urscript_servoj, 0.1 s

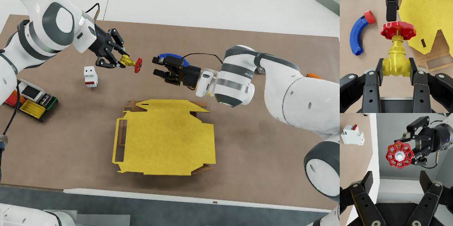R joints 7 18 22 -119 123 120 116, 545 83 210, 23 97 3, -7 -1 100, 78. L joints -8 -1 -5 -116 -39 118 114, 550 189 222, 3 -57 -82, -96 21 -18, 39. Camera 8 1 965, 43 2 -90, 7 -100 2
servoj([0.1295, 0.3192, 0.3882, -2.0802, 2.1501, 2.0971, 2.0317]) # right
rq_move(27) # right
servoj([-0.1409, -0.0260, -0.0935, -2.0268, -0.6823, 2.0636, 1.9823]) # left
rq_move(140) # left

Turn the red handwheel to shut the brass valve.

servoj([0.1258, 0.2662, 0.3723, -2.1133, 2.0799, 2.0964, 1.9287]) # right
rq_move(25) # right
servoj([-0.1147, -0.0177, -0.0323, -2.0063, -0.6766, 1.9847, 2.0410]) # left
rq_move(255) # left
